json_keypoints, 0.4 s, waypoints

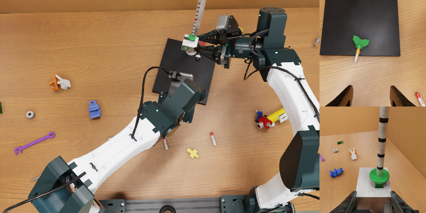R 430 -80 282, 27 93 -23, 96 -28 2, 35. L 311 -31 158, 53 -25 -81, -30 -95 9, 39. Camera 34 43 928, 32 -1 -95, -3 -100 0
{"right": {"points": [397.0, -192.4, 310.5, 403.6, -72.9, 282.0, 456.2, -88.1, 283.0]}, "left": {"points": [247.3, -1.0, 255.8, 301.8, -58.6, 161.0, 319.5, -2.7, 155.5]}}

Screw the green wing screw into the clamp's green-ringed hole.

{"right": {"points": [395.4, -189.9, 308.8, 416.8, -74.6, 281.4, 436.0, -79.9, 281.5]}, "left": {"points": [292.5, 1.6, 218.8, 329.4, -51.1, 113.2, 356.0, 2.6, 112.7]}}
